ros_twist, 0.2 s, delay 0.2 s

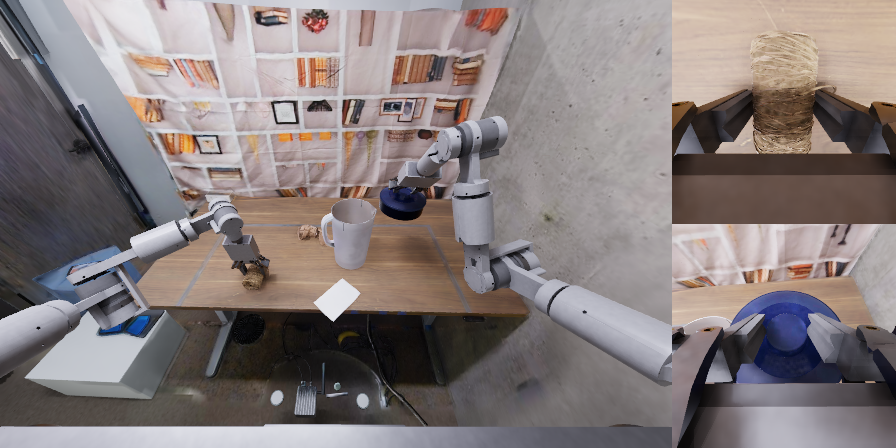R 777 -233 355, 70 -6 -71, -9 -100 -1, 47. L 678 315 39, 13 -3 -99, 0 -100 3, 61. Base. Camera 102 1 755, 77 0 -63, 0 -100 0

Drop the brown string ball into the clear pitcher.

right_twist: {linear: {x: 0.000, y: 0.000, z: 0.000}, angular: {x: 0.00, y: 0.00, z: 0.00}}
right_gripper: {position: 0.003}
left_twist: {linear: {x: 0.020, y: -0.061, z: 0.248}, angular: {x: -0.02, y: -0.15, z: -0.04}}
left_gripper: {position: 0.050}
cmd_vel: {linear: {x: 0.000, y: 0.000}, angular: {z: 0.00}}
